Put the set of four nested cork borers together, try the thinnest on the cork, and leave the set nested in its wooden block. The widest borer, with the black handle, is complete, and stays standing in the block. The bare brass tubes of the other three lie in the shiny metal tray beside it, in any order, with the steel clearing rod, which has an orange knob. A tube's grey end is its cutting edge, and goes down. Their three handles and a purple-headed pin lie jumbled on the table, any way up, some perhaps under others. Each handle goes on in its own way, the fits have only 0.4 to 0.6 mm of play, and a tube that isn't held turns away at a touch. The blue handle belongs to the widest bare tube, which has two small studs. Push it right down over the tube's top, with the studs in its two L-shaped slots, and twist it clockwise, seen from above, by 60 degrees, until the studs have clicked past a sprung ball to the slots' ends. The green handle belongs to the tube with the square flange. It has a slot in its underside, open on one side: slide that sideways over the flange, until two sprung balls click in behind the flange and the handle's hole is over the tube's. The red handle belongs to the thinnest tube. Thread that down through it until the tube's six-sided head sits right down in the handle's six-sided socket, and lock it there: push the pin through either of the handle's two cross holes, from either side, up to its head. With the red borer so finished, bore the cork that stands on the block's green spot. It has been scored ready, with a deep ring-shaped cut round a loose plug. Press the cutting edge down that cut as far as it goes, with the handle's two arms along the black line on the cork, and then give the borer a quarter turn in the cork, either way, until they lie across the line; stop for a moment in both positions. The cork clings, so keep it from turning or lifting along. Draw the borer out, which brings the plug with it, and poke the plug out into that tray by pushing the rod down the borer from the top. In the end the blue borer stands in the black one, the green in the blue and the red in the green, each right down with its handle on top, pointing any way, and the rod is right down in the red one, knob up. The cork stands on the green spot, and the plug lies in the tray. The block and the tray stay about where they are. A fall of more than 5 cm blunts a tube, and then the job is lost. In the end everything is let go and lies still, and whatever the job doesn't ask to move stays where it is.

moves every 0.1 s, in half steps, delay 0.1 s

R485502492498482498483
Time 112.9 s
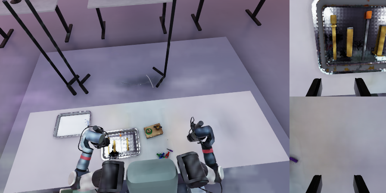C558 R593815346500599510599499510045e602773279 L410814334505600504599494513045e395763270

R471502485498462496483
R439506469497432494490
R414508457497410492500e549456497
R395512446495400493500e555448514
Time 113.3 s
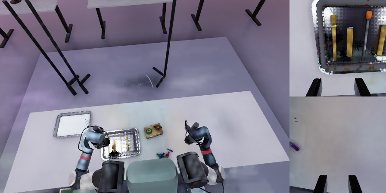C558 R581816341499600509585496552029e605771280 L410814334505600504599494513045e395763270

R396514440493400491500
R389514444495400493500
R387512446497400494500e502490575
R387514446496402496500e488496589
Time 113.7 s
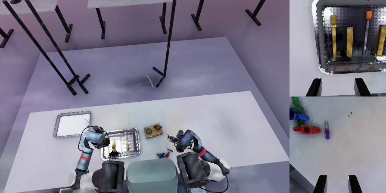C558 R559820329500600504529496596029e608767288 L410814334505600504599494513045e395763270

R389516448496400496500
R389518448496400498500
R385520447496400500500e424526590
R400526455498410500500e426512589
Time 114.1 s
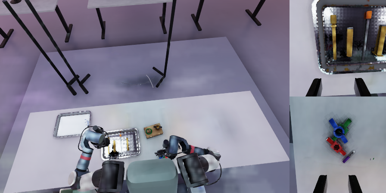C558 R539823319500600501467499594029e601770302 L410814334505600504599494513045e395763270

R416528463498416500500
R444528476498446500500
R465524486500474500500
R487514495500490500500e487488529
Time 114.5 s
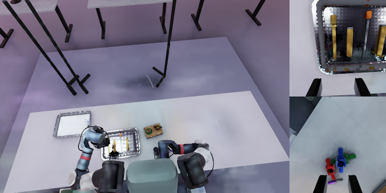C558 R525828312500600500426500568029e589772314 L410814334505600504599494513045e395763270

R494504497e495484526
R501500506
hold
hold
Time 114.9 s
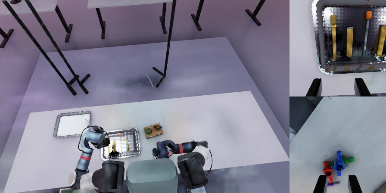C558 R524829312500600500424500566029e588771317 L410814334505600504599494513045e395763270

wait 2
R498522502
R495540506500500498500
R500544502
R498538500e495496510
R500522498e498492514
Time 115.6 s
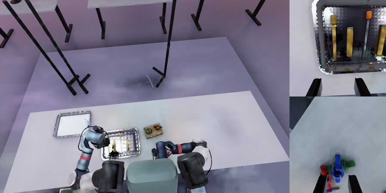C558 R523838312500600499425501566029e587772317 L410814334505600504599494513045e395763270

R504506504
hold
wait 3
R500522500
R500542500
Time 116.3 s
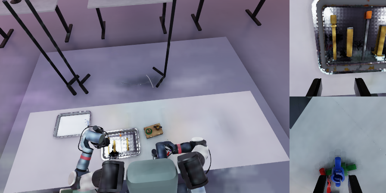C558 R523840313501600500425501566029e587771317 L410814334505600504599494513045e395763270

R500548496
R500542496
R500536498
R500532498
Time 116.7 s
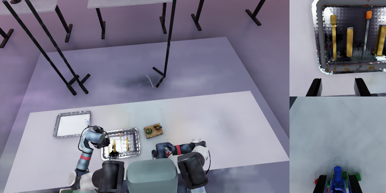C558 R523849313501600500425501566029e586773316 L410814334505600504599494513045e395763270

R498520498500500500471
R498506496500500500471
R498500498500498500484
R498500498500498500488
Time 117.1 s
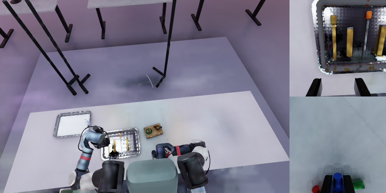C558 R523851312501600500425501566013e586773315 L410814334505600504599494513045e395763270

R498500498500500500488
R498500498500500500488
hold
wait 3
R500476500 L520500502502500484485
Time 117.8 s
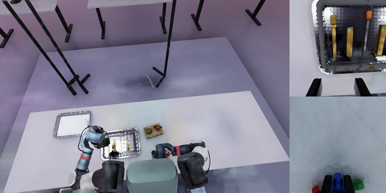C558 R523851312501600500425501566013e586773315 L410814334505600504599494513045e395763269

R500454500 L542498505504500466484
R495440513502540502490 L582496509506500440490e503504486
R493438523502578502490 L615494512508502422500e510512485
R489448525500596502490 L623494511506502422500
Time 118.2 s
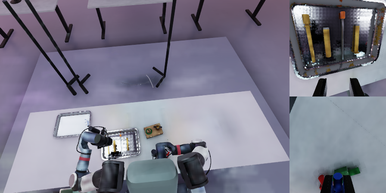C558 R523841314502600500446501584013e586774314 L427813336543590508589456509031e398767268

R485456527500602502490 L631494514506500422500
R485460529500604502490e481514490 L635492517506500422500
R484462533502604502490e480510498 L635492515506500424500e565552511
R484464536502604500490 L637490517506502426500e571550518
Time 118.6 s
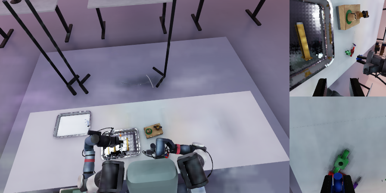C558 R521832320501600500520500598013e583777311 L454811339584553511553415505031e409776269

R484464535502604502490 L635492515506502428500
R484468533502604502490e488484539 L627490514505502434500
R486468539502602500490e492470559 L615492512504502440500
R487468543502602500490 L584494509502502462500
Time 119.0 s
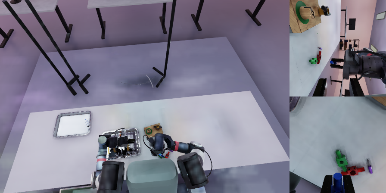C558 R518826326501600499583500555013e579776315 L479810341599508511509400500031e423784273

R486468541502604500490 L558496506500500482500
R484470538502604500490e487470547 L526496505501500494500
R484470540502602500490 L510500501e487496505
R484472538502600500490 Le482494502
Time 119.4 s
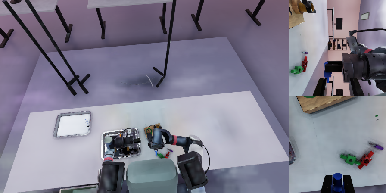C558 R516821333501600500599499490013e577771323 L486809342599500511500400500031e430786275

R482472538502602500490
R480472536502602502490
R478472536502602502490
R477476530500596500490e480472532
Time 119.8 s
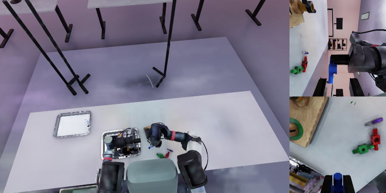C558 R512815340500600500556500417013e573767329 L486809342599501511501400500031e428786276

R477480528500588500490e479474528
R478486520502560502490
R478490514500534502490
R487492509500516500490e491486513
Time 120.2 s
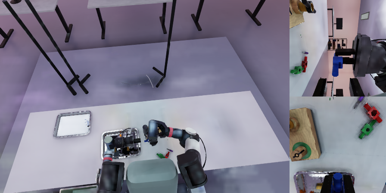C558 R508813343500600500513500401013e569764333 L486809342599501511501400500031e427785276

R493494505e499486512 Le490496501
Le490496501
hold
hold
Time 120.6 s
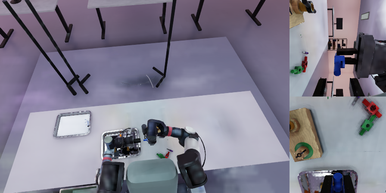C558 R507812344500600500511500401013e568762334 L486809342599501511501400500031e426785276

hold
hold
hold
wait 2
L520500502500500498500
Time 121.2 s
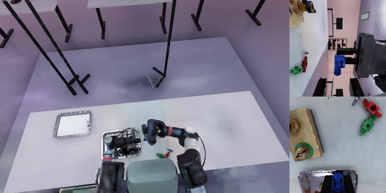C558 R507812344500600500511500401013e568762334 L486809342599501511501400500031e427785276

L540502504498500496500
L548500503
L544500503
L526498503500500498469
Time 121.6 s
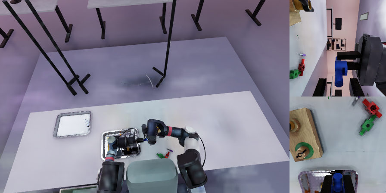C558 R507812344500600500511500401013e568762334 L494810343599499511499400501031e430786276

L510498501500500498469
L500498500500500500483
L500498500500500500488
L500498500500500500488
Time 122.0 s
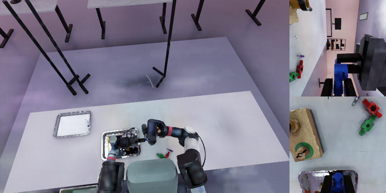C558 R507812344500600500511500401013e568762334 L495809343599499511498400501013e431786276

L500500500500500500488
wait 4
R500500500500500500515
R500500500500500500515
R500500500500500500513
hold
hold
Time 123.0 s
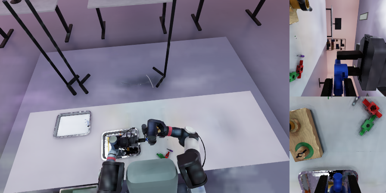C558 R507812344500600500511500401027e568762335 L495809343599499511498400501013e431786276

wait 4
R500480500
R500460500
R486446500502498500518
R472444499502498498518
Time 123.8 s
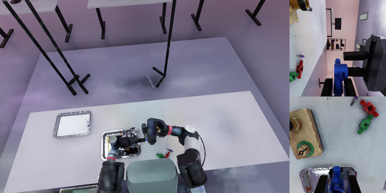C558 R506805344500600500510499400034e567758338 L495809343599499511498400501013e431786276

R466462496502498498510e468448535 L500500500478500498490
R468480499e469460525 L500500500454500495490e480494502
R484494500 L500500498424502492490e475492503
R494498499 L500502496400504491490
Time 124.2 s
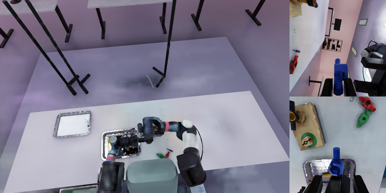C558 R500800344501600501510500401044e563750343 L495809343599498512495403526013e429786277

Re502470514 L500502500393502488490
Re504462519 L500500500395502489490
R504500504 L500502498393504488490
L500502498395504489490
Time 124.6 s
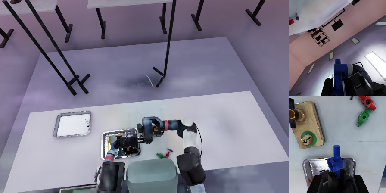C558 R500800343501600501511501401044e563745345 L495809343599498511489461591013e425784277

Re502464514 L500502500394502491490
Re504452519 L500502500392502490490
R505498507 L500502498393504488490
R502500500 L500502498393504488490
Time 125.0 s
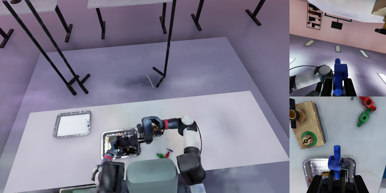C558 R500800343501600501511501401044e563741346 L495809343599498511490531595013e422783278

Re501462512 L500502500394502491490e489494505
Re500454514 L500502500394502491490e489494505
R502498504 L500502500401502489490
L498502498407502490490
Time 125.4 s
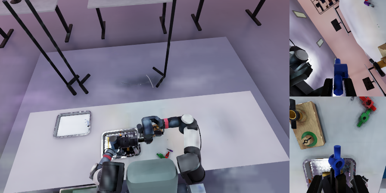C558 R500800344501600501511501401044e563737348 L495809343599498511498594535013e418781280

L498502500432502495490
Re497470508 L500502498458502497490
Re497472508 L500500500482500498490
hold
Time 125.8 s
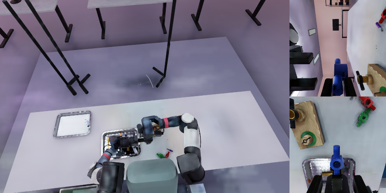C558 R500800344501600501511501401044e563735348 L495809343599498511502600501013e416780281

hold
hold
R500520498
R502538500
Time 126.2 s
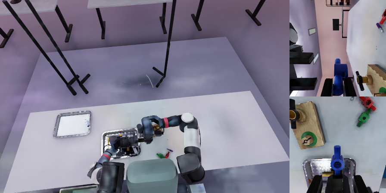C558 R500800343501600501511500401044e563734348 L495809343599498511502600501013e416780281

R502544498
R500540496
R500534498
R500532498
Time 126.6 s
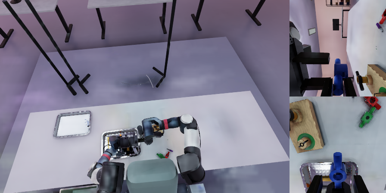C558 R500809344501600501510501401044e563738348 L495809343599498511502600501013e416780281

R500518498500498500460
R500508496498498498460
R498502498500498500469
R498500498500500500471
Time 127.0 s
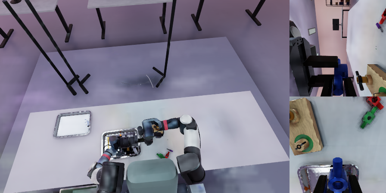C558 R500811344501600500511500401029e563739347 L495809343599498511502600501013e416780281

R498500498500500500471
R500500498500500500471
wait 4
L502500500500500500516
L500500500500500500516
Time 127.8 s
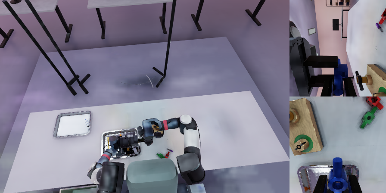C558 R500811343501600500511500401029e563739347 L495809343599498511502600501014e416780281

L500500500500500500513
hold
hold
hold
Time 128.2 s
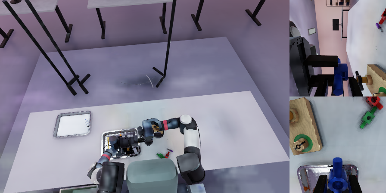C558 R500811343501600500511500401029e563739347 L495809343599498511502600501027e415779281

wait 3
L478500498
L456500495
L422508496497500514509
L402514493495500524509
L384524498494500552505
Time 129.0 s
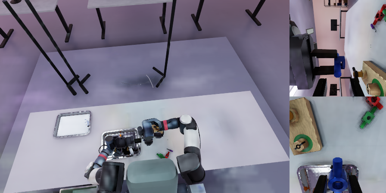C558 R500811343501600500511500401029e563739347 L484810342599503510497600499033e410775280

L377534499490500575500
L375536501491500584500
L380542497491500584500
L383544499491500584500
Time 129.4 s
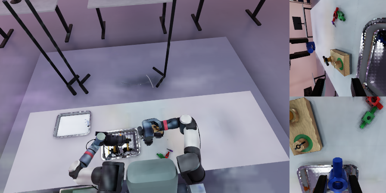C558 R500811343501600500511500401029e563739347 L460817342585552509448585491035e392758280

L385542504491502582500
L389546506491502582500
L393550507493502582500
L413554507494502574500
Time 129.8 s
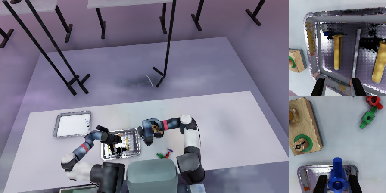C558 R500811343501600500511500401029e563739347 L433829343533594503407533485035e386743288

L429556506493500568500e530544539
L461548504496500540500e528550523
L488540503498502516500
L492522497499500506500
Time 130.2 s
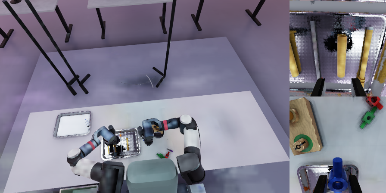C558 R500811343501600500511500401029e563739347 L423839344501600500401501484035e390748294

L498508498
hold
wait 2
L496520498
L492538497
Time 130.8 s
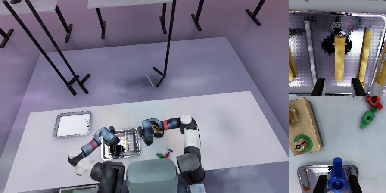C558 R500811343501600500511500401029e563739347 L423841344500600501401501484035e391750294

L497546494
L500544496
L502538496
L500536496e517530494
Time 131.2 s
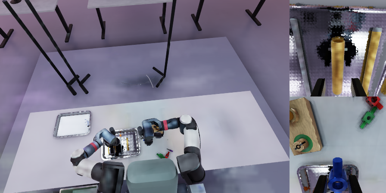C558 R500811343501600500511500401029e563739347 L422849343500600500401501484035e394754294

L500522496498500500465e513524493
L502508496498500500465
L500500500500500500478
L500500500500500500481
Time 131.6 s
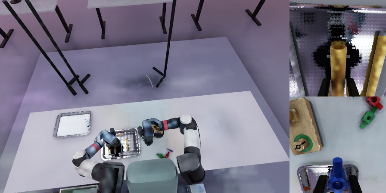C558 R500811343501600500511500401029e565739347 L422852343500600500401500484020e395756293

L500500500500500500481
L500500500500500500481
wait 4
R506498501496512518490 L500476500
R512494501494526536490 L500454500
R532490499484546559490 L504434502500516500490
R543486497474558576490 L510428501500534500490
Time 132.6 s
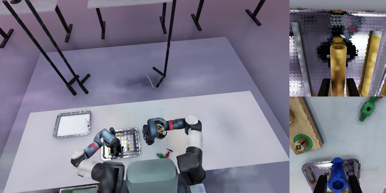C558 R501810344482598498498497400029e577740343 L423846342501600499401501487020e393754293

R558486500461564578490 L522436504502568500490
R555486496453558579490e648514361 L530450501502594500490
R547490495451544565490e591528383 L538460498500602500490e501490512
R534498500463530542490 L522478500500558500490e504502504
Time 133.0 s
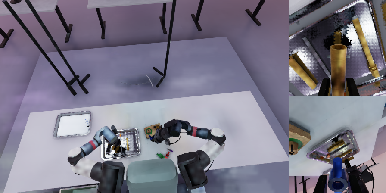C558 R511806343426567489471455416029e610744320 L428833342500600499413500549020e390747295

R526492503461530546490 L528478501502558498490
R518492502470522539490 L518486498500546500490
R516494500457520544490 L528478499500560500490
R506482499445520560490 L539472496500588502490
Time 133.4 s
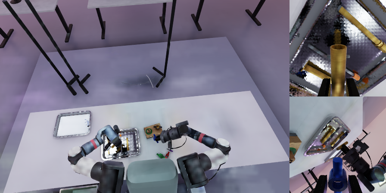C558 R515803343409539488477428435029e613753307 L433830342500600499437501578020e391746298

R494492497457516546490 L550466499500602500490
R480498496475508525490 L550468499500604500490
R484494498491502513490 L553468498500604500490e517506526
R492498501 L555470498500604500490e519510526
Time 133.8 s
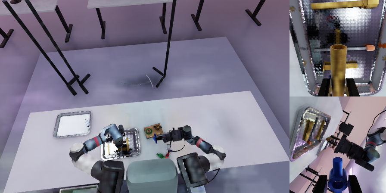C558 R513802342402515489491412454029e609763302 L441824342499600499500501600020e393744303

L558470500500602498490
L556470500500602498490
L557472498500602500490
L557472498502604500490
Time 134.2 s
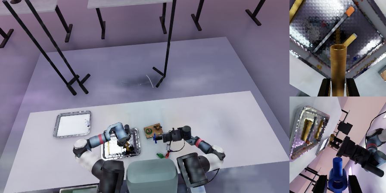C558 R513802342402514489492412454029e608764302 L454818342499600500576501566020e398745310

L559472498500604500490
L557474498500602500490e536502538
L559474498500604500490e538502536
L561476498500604498490
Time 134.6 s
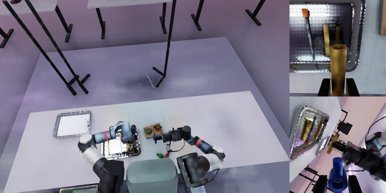C558 R513802343402514489493411454029e608764302 L465813341499600500600501494020e406744319

L563476499500604498490
L561478498500602500490
L563480499502602500490
L562482501502602500490
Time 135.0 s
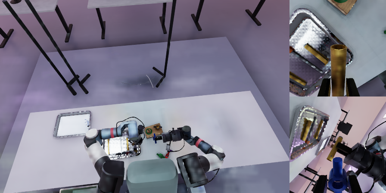C558 R513802343402514489493411454029e608764302 L478808341501600500567500426020e415742326

L560486500500596502490
L556488502500588502490
L548494501500554500490
L540500502500524500490
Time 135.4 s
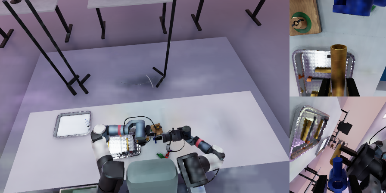C558 R513802343402514489493411454029e608764302 L488806341500600500517500402020e424740332

L522502500500510500490
L508502499
hold
hold
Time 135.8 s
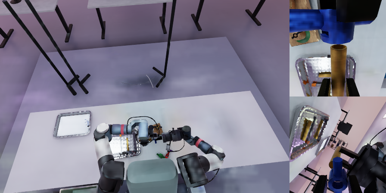C558 R512802343401514490493411454029e607764302 L492806341501600500510500400020e428740333

R496502498
R490504497502500498490
R485506494504502498490
R481506492506500501490
R489506493
R492508495
